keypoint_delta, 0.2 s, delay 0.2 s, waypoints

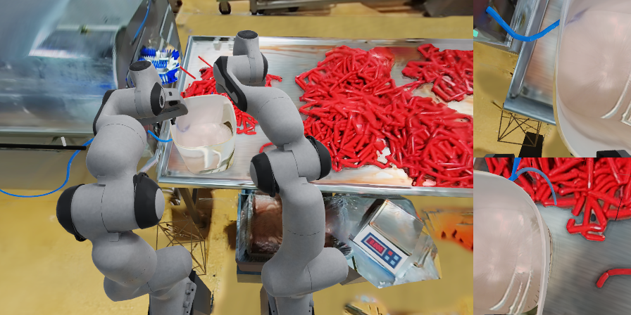R -7 871 843, -11 99 -1, 96 11 24, 43. L -298 875 696, 5 100 -3, 95 -4 29, 45. Camera 1242, -2 85 52, 100 2 0

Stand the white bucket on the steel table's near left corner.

R500501500505499495495499494 L498500501507498499498500498
